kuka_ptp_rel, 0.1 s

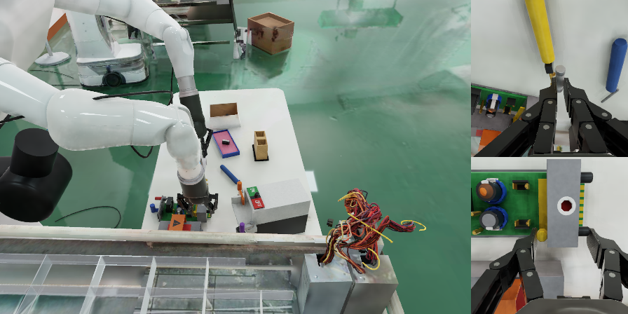R joints 98 -78 -85 32 -89 -67 16, 463 -84 37, 2 26 -97, 100 3 3, 54. L joints -89 53 78 -74 92 52 131, 437 133 70, 19 -42 -89, 90 44 -1, 8. Camera 623 -801 876, -5 77 -64, 100 6 -1

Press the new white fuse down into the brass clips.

R: GRIP(41.6)
L: PTP_REL {A1 -0.19, A2 1.80, A3 0.00, A4 1.31, A5 -0.68, A6 0.53, A7 2.88}
L: GRIP(0.0)
